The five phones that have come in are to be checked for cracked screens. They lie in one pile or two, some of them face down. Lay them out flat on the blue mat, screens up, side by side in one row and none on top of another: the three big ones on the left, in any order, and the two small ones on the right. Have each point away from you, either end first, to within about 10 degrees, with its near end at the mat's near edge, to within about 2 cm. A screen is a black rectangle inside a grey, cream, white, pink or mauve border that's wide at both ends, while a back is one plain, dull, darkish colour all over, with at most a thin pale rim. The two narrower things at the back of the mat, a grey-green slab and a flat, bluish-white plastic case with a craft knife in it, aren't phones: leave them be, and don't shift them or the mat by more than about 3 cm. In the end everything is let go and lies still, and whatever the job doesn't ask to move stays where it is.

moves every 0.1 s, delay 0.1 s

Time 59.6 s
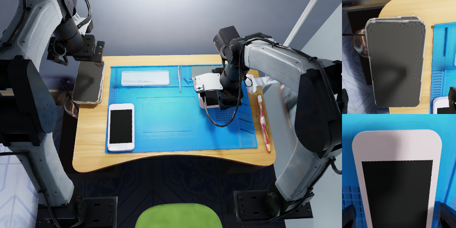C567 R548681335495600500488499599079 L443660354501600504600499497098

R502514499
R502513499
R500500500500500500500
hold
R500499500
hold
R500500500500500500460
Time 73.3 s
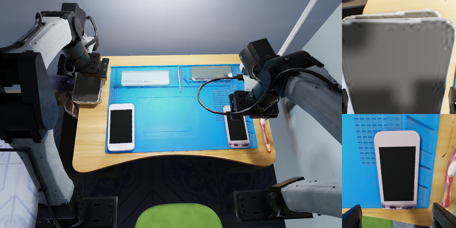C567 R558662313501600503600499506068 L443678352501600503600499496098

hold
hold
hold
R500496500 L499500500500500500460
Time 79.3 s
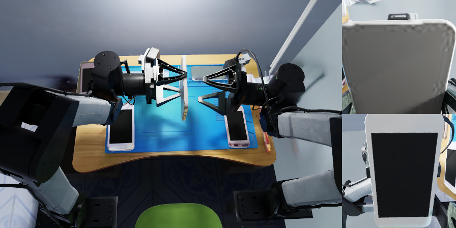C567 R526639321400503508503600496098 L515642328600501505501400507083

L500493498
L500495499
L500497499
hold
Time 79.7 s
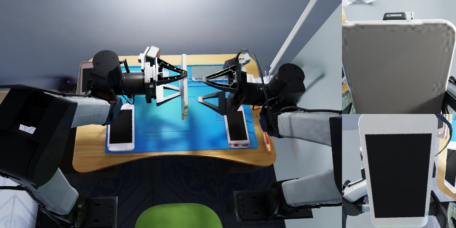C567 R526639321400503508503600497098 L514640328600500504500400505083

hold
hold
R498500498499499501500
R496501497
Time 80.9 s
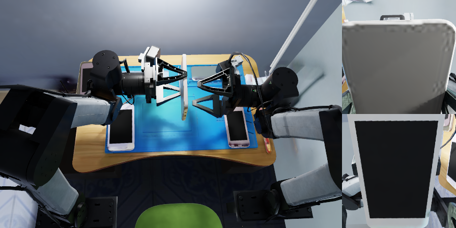C567 R522639318400501501501600499098 L514640327600500504500400505083

R492500502497502500500
R493500503497503500500
R493500504497503500500
R493500506497503500500
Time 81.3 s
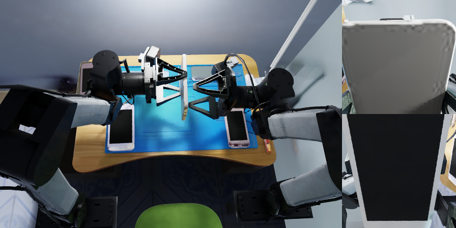C567 R519639317400501500501600499098 L514640327600500504500400505083

R493500506497503500500
R493500506497503500500
R493499507498503500500
R493499507498503500500
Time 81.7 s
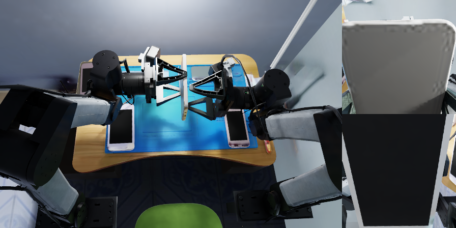C567 R517640316400501500501600498098 L514640327600500504500400505083

R492498508498503500500
R492498508498504500500
R492498508498504500500
R495498509498504500500
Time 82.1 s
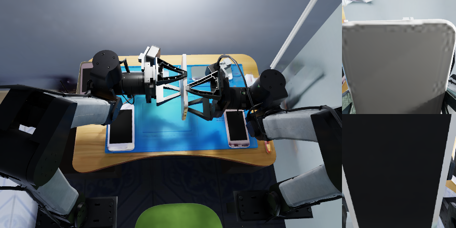C567 R515640316400501500501600498098 L515640327600500504500400505083

R497498509498503500500
R498498509498503500500
R499499508498503500500
R499499507498503500500
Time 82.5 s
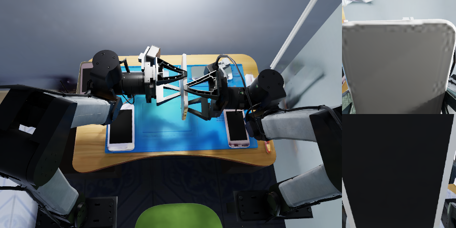C567 R514640316400501500501600498098 L515640327600500504500400504083

R499499507498503500500
R499499507498502500500
R499499507
R499498507
R499497506
R499496506
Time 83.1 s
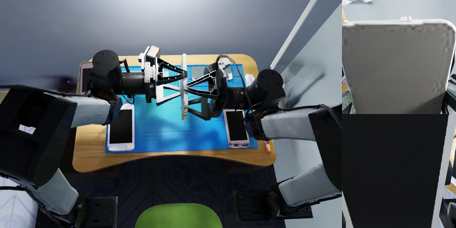C567 R514640317400501501501600497098 L515640327600500504500400504083

R499497506
R499497506
R499497506
R499497506
R499497506
R499497505
R500499504
R500500502
hold
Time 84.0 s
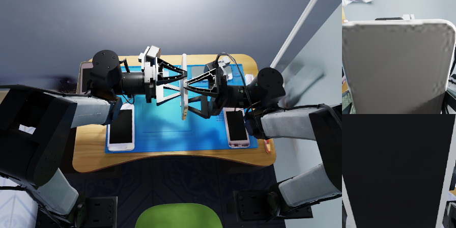C567 R514639317400501502501600497098 L515640327600500504500400504083

hold
R500500501499501500460
R500500501499501500460
R500500501499501500460
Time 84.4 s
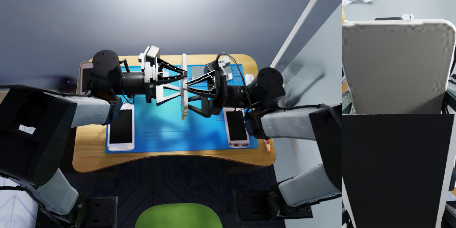C567 R514639318400501502501600497083 L515640327600500504500400504083

R500500501499501500460
R500500501499501500460
L500500500500500500516
L500501500500500500516
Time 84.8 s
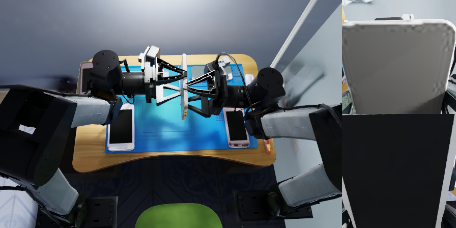C567 R514639318400501502501600497083 L515640327600500504500400504083

L500501500500500500514
L500503500
R500498499 L500504499
R500498500 L500504500
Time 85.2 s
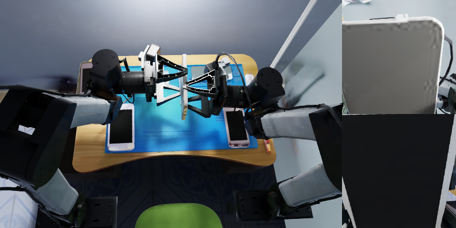C567 R514640318400501503501600495083 L515639328600500504500400503097

R506500498502500497490 L485505500498500502500
R512503498502500494490 L470505500498500503500
R515504497502499492490 L463505498499501503500
R508510495502499486490 L459511502499500511500
R499514492502497481490 L462523502495502519500
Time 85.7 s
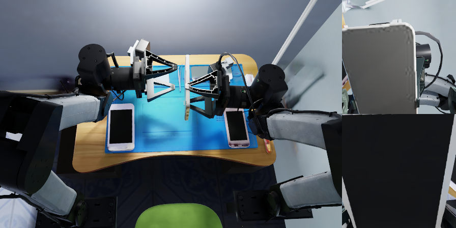C567 R517642318401509505508599493083 L505636330600502506502400498097

R491516490503496476490 L464529503493503525500
R489521488502496474490 L460536502491503530500
R490527486501496472490 L453542500488502534500
R493528485500497471490 L446544499488502538500
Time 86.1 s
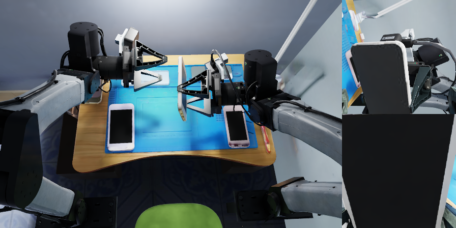C567 R512645317405532503531595496083 L499635336599515508515402492097

R493524487502497472490 L441547498487502542500
R493520489503497473490 L438549494485503545500
R493520491503498473490 L437548489484504545500
R493521493502498473490 L439547485484505544500
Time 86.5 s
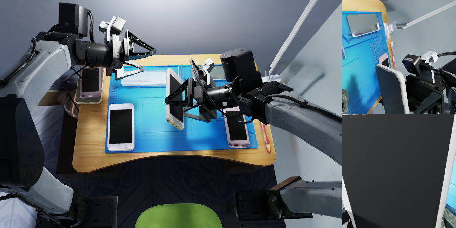C567 R508652313418557501557582499083 L487638344589543514545411491097

R493521494501499473490 L445546481483505540500
R494520495501499473490 L454546479482504535500
R494519495501499473490 L457543485483503532500
R494518495501499473490 L456539491485501531500
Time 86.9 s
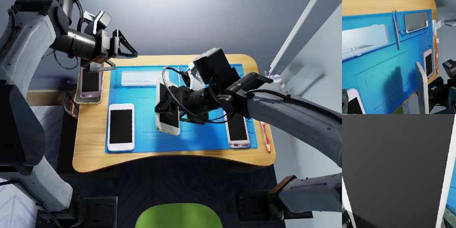C567 R503658311436577500577564501083 L473644346568573511574433492097

R495518495501500473490 L455536495486500530500
R496518494501500472490 L454535495487500530500
R497517494500501472490 L454534496487500530500
R498517494500502472490 L453534496487499530500
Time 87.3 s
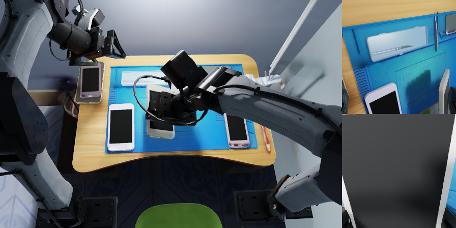C567 R499663310456590501590544505083 L463648350548587513588453492097

R500518494500502472490 L453534496487499530500
R502518493500502472490 L454534495488499529500
R507513495499502478490 L464530491488499522500
R509513495499503481490 L470532490488499518500
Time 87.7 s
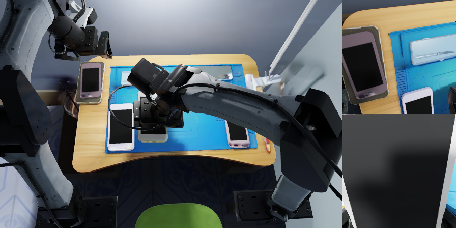C567 R493668308479598502598521507083 L452652354522597513597478494097

R511513495499503483490 L475533491488499516500
R508514495499502484490 L477534491489499514500
R506514494498501485490 L480533492489500512500
R507510495498502488490 L484530491490500510500
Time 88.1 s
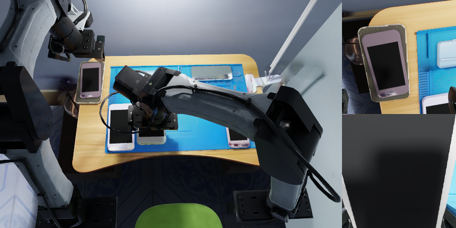C567 R492673308493600503600506506083 L445655355507599513600493496097

R509508497498502491490 L489529488489500507500
R511507497498502493490 L493527486489500504500
R510508497498501494490 L495526484488500503500
R510510496498501494490 L496526483488500502500
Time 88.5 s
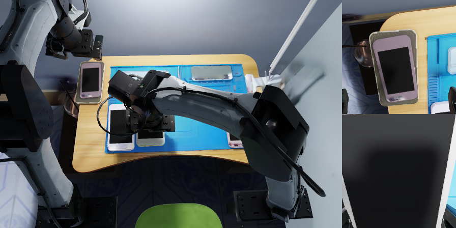C567 R492675308497600504600503506083 L443656357503599514600497496097

R509512496498501494490 L497527483487500502500
R509511496498501494490 L497527483487500502500
R509509496498501495490 L497526483487500502500
R509507496498501495490 L497526483488500501500
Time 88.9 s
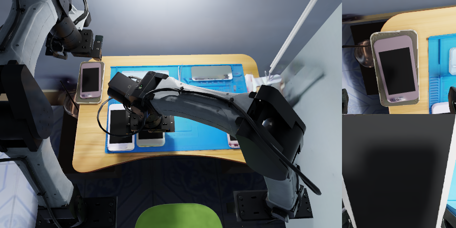C567 R492677308498600504600501505083 L443656357503599514600498496097

R509505496498501496490 L498525482488500501500
R510505496498501495490 L498525482488500501500
R510505495498501495490 L498525482488500501500
R510505495498501495490 L498525482488500501500
R510505495498500495490 L498525482488500501500
R510505495498500495490 L498525482487500501500
R510505495498500495490 L498525482487500501500
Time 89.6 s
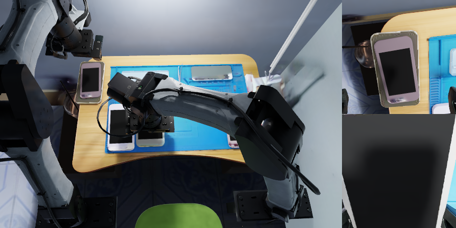C567 R492677308498600504600501505083 L443657357503599513600498496097

R510505495498500495490 L498522483488500501500
R510505495498500495490 L498518484490500501500
R510505495498501495490 L498516484490500501500
R510505495497501496490 L498516484490500501500
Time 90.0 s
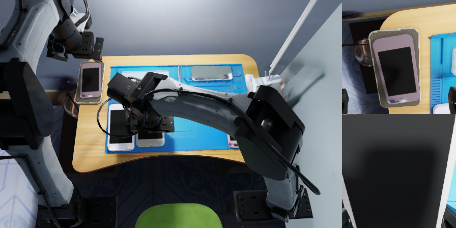C567 R492677308499600504600501505083 L443659356503599512600498496097

R509505496497501496490 L498516484490500501500
R508504496498500496490 L498516485491500501500
R508503496498500497490 L498516485491500501500
R507502497498500497490 L498515486492500501500
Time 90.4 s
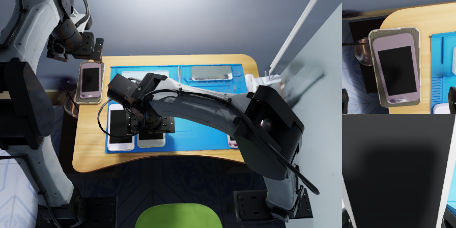C567 R493678308500600504600500505083 L443659356502599510600498496097

R507502497498500497490 L498513488493500501500
R507502497498500497490 L498512489493500501500
R506501497498500497490 L499511491493500501500
R507502497498501497490 L499510491494500501500
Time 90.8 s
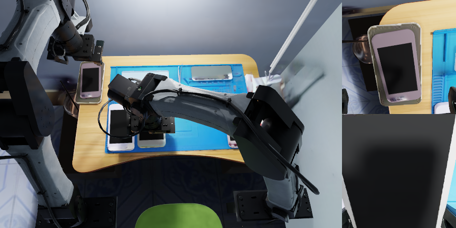C567 R493678308500600504600500505083 L443660355502600509600498496097

R507502497498501497490 L499510491494500500500
R506501497498500497490 L499509492494500500500
R506502497498500497490 L499509492494500500500
R506502497498500497490 L499509492494500500500
R506501497498500497490 L499508492495500500500
R506501497498501497490 L499508492495500500500
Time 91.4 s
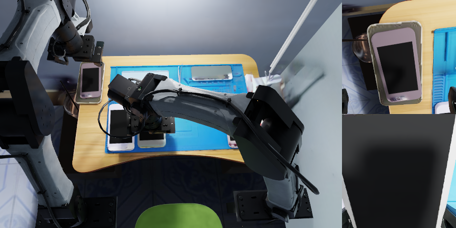C567 R493678307500600504600500505083 L443661354502600507600498496097

R506501497498500497490 L499506493496500500500
R506501498 L499506494496500500500
R506501498 L499506494496500500500
R505504498 L499506494496500500500
R505507498 L499506494496500500500
R505507498 L499506494496500500500
R505508498 L499505495497500500500
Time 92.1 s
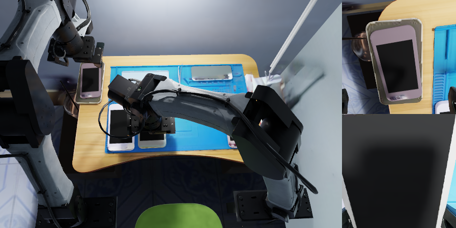C567 R493679307501600503600499505083 L443662354502600506600498496097

R504509499 L499504496
R504510499 L499503496
R504511499 L499503496
R504511499 L499503496
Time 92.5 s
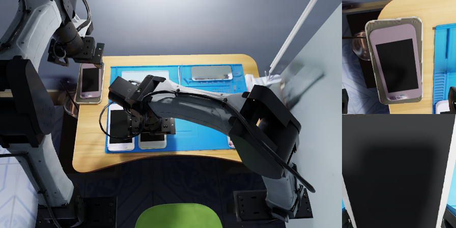C567 R494681307502600503600498505083 L443662354502600506600498496097

R503511499 L499503496
R503511500 L499503496
R500500500500500500490 L499503496
R500500500 L499503496
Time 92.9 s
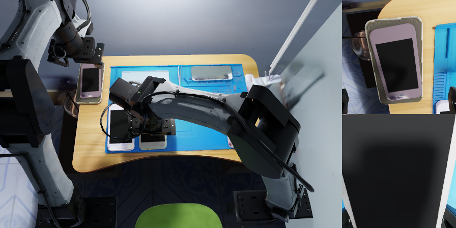C567 R494682307502600503600498505083 L443662353502600505600498495097

L499503497
L499502498
hold
hold
